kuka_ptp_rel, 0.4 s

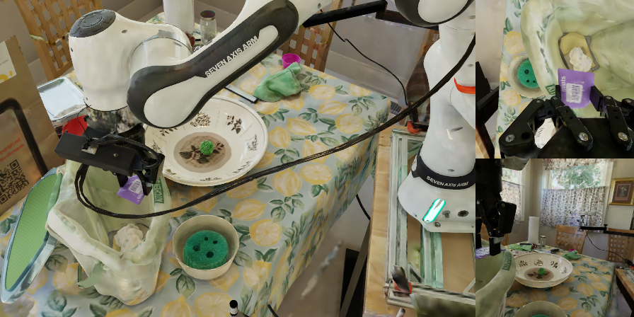R joints 29 23 -7 -98 4 118 118, 597 260 249, -5 1 -100, 99 -14 -5, 47. Camera 278 833 977, 14 -68 -72, -98 -22 1

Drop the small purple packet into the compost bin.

PTP_REL {A1 0.07, A2 1.35, A3 0.18, A4 0.15, A5 0.22, A6 1.18, A7 0.17}
GRIP(7.5)
